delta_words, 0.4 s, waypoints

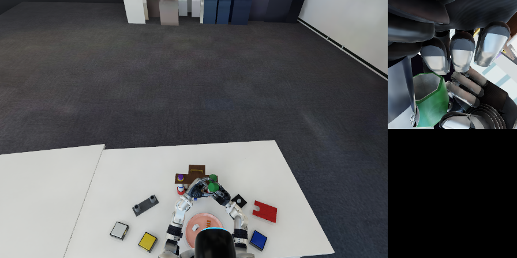R 118 882 453, -56 -82 -12, 44 -17 -88, 39, tips -14 -72 126, -15 -124 125, -1 -82 78, 13 -84 73, 29 -89 66. L 104 877 454, 97 -18 -14, 4 -44 90, 50, tips 17 58 136, 16 121 134, 20 80 82, 32 83 74, 44 86 63. Camera 1125, 2 73 68, 100 -3 0

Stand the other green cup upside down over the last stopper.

R right 0 tipaway 0 close 39t500500500i500500500m500500500 L right 8 up 1 near 2 tipaway 0 close 38t502507499i501494499
